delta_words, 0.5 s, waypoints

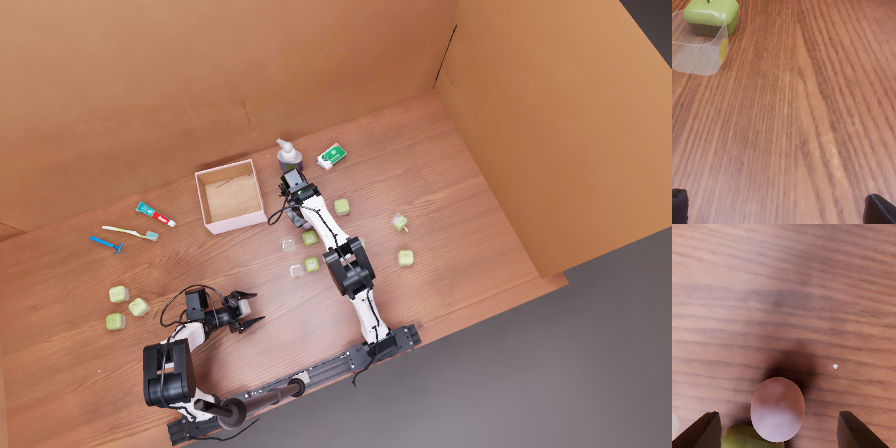R -101 1357 455, -10 99 14, 81 0 59, 45. L -241 1382 168, 84 43 32, 37 -3 -93, 69. Camera 1429, 0 95 30, 100 0 0

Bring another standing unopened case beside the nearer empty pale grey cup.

R right 52 up 47 away 5 tipaway 11 cw 9 tipleft 6 open 13 L right 0 tipaway 0 open 1
